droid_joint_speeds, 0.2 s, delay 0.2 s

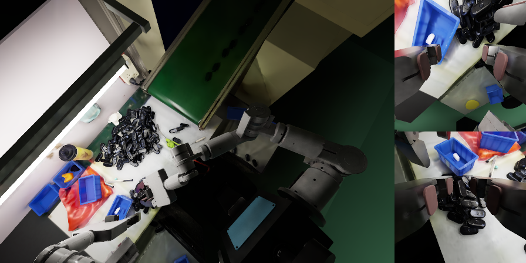R joints -9 111 21 -55 67 61 -1, 475 336 95, 23 65 -73, 94 -34 0, 49. L joints -150 -72 113 -105 -69 149 -23, 440 453 113, -8 0 -100, -63 -77 5, 102. Camera 383 5 1037, 14 -15 -98, -70 -72 1

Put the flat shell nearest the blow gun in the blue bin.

[0.00, 0.00, 0.00, 0.00, 0.00, 0.00, 0.00, 0.53, 0.00, 0.00, 0.00, 0.00, 0.00, 0.00, 0.00, 0.00]
